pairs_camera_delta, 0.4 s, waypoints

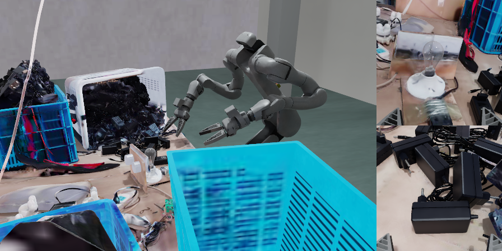R -107 43 2119, -47 85 -23, -73 -23 64, 101. L 80 62 1726, -90 43 2, -22 -51 83, 81. Camera 843, 0 -94 -34

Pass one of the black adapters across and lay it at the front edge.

R: position x=-24 y=+13 z=-22 rotation rx=+8.4 ry=+0.9 rz=-8.2 grip=+1 | L: position x=-56 y=-18 z=+63 rotation rx=+19.8 ry=+11.6 rz=+4.6 grip=+2
